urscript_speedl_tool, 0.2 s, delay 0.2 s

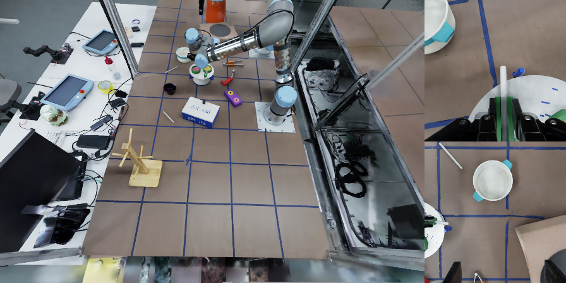R -40 655 1333, -6 100 -1, 0 1 100, 88. L -59 900 1140, 8 91 41, 98 0 -19, 20. Camera 1014, 5 88 47, 100 -5 0

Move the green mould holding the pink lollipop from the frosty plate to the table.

speedl(in_tool([0.000, 0.000, 0.000, 0.00, 0.00, 0.00]), a=5) # right
rq_move(0) # right
speedl(in_tool([0.024, 0.002, -0.051, 0.00, 0.00, 0.00]), a=5) # left
rq_move(255) # left
